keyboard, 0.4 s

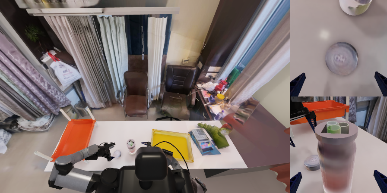R -38 1108 374, -90 17 39, 40 0 92, 103. L -306 1185 361, 46 85 25, 46 1 -89, 103. Camera 1302, 1 72 69, 100 -2 0

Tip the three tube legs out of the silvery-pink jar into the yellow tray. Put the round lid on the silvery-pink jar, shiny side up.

R> a51 f43 w21 L> d23 f64 w8
